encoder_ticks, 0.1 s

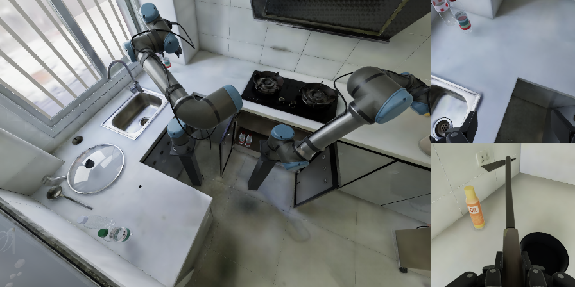R joints -161 -121 -76 -19 89 4, 151 -1172 333, 23 -78 -58, -96 -26 -4, 24. L joints -46 -53 -110 -85 73 40, 369 366 419, 49 2 -87, 1 -100 -2, 87. Camera -562 7 977, 52 7 -85, 8 -100 -3
214,673,1179,1829,3062,2094,24,1529,1447,793,1084,2875,2501,87

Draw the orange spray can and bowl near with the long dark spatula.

220,645,1219,1822,3058,2096,0,1529,1447,793,1084,2875,2501,87
